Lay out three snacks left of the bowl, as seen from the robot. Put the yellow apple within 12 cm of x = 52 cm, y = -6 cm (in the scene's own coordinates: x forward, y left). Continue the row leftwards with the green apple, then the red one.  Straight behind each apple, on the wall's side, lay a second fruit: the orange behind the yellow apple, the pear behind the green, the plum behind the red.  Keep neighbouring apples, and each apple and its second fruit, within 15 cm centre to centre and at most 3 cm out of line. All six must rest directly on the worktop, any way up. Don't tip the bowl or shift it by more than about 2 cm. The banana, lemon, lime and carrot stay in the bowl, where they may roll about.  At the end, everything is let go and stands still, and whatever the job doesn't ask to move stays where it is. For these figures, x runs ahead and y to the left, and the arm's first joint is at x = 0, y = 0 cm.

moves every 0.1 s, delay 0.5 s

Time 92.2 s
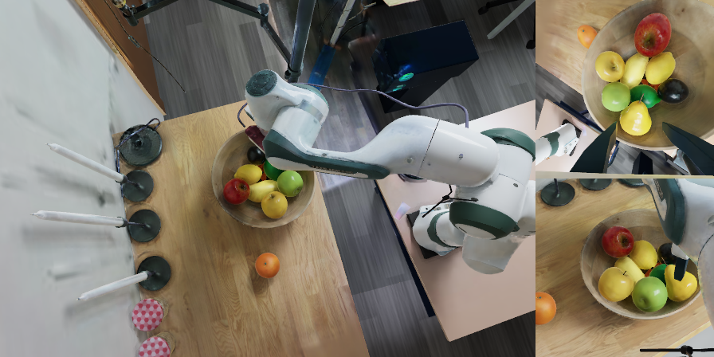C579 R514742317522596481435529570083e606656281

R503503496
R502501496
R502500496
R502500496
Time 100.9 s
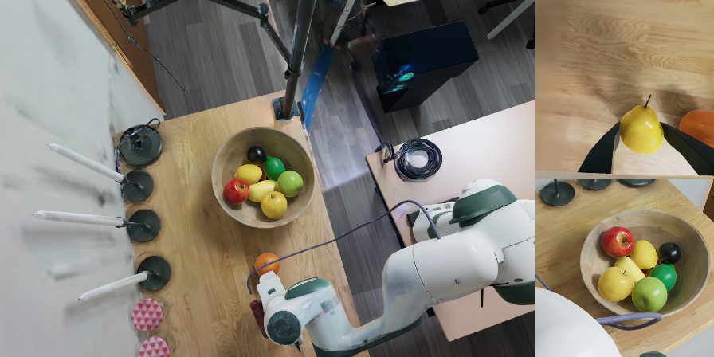C579 R509766207503600497457504590072e608654253

R500495499
R500494499
R500494501
R500495501
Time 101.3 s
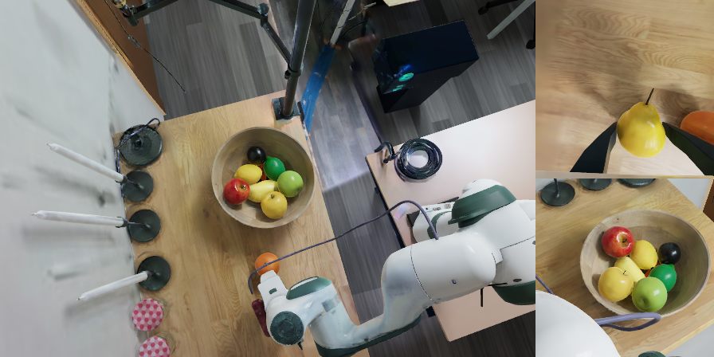C579 R509770208501600500455501589083e607654253

R500495501
R500497501
R501499501
hold
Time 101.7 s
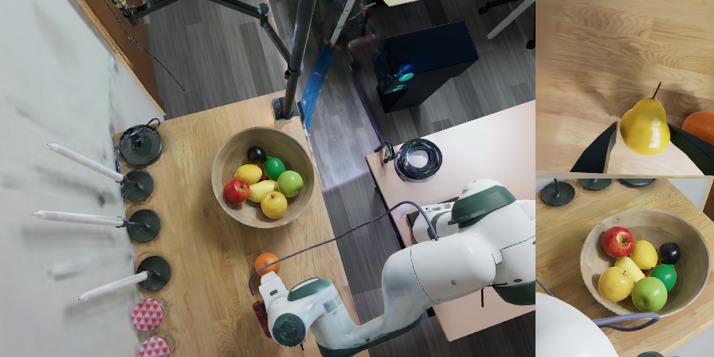C579 R510770208500600500454500589083e608654253

R501501501
R501501501
hold
hold
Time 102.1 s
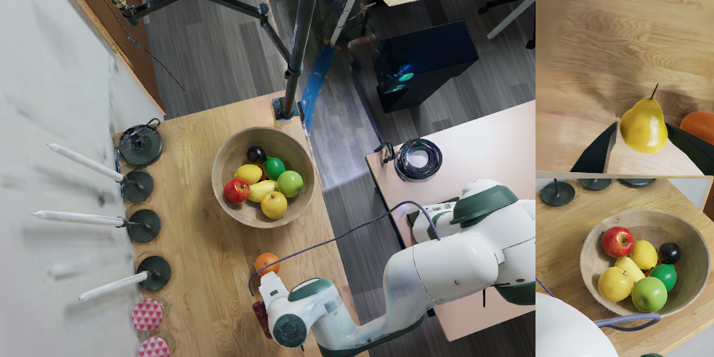C579 R509768208500600500454500589083e608653253

hold
hold
R500476500
R499451500
R500431509499502500500
